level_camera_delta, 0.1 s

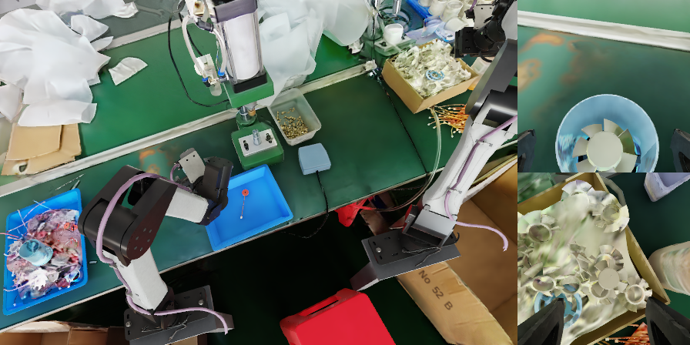R 503 653 678, 3 88 48, 100 0 -6, 53. L -269 772 414, -53 44 72, 81 2 58, 89. Camera 809, -9 89 46, 100 10 0

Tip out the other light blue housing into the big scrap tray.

R500500500500500500499 L502499503500500499501
